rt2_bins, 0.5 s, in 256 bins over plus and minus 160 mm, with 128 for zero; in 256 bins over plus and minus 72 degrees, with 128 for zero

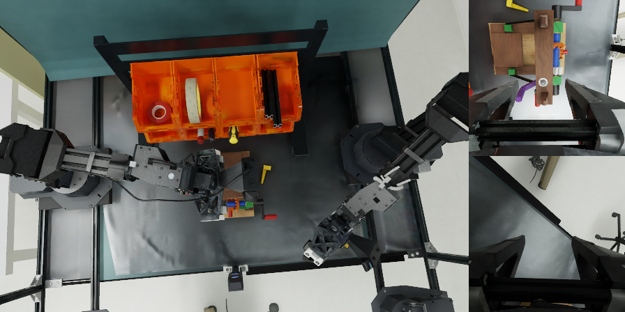R -276 -217 126, -47 32 -82, -54 64 55, 54. L -104 18 287, -1 -27 -96, -100 1 1, 55. Camera -198 -10 1043, 22 -1 -98, -8 -100 0

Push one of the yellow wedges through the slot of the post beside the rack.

0 143 58 107 86 103 154 3 128 128 128 128 128 128 1
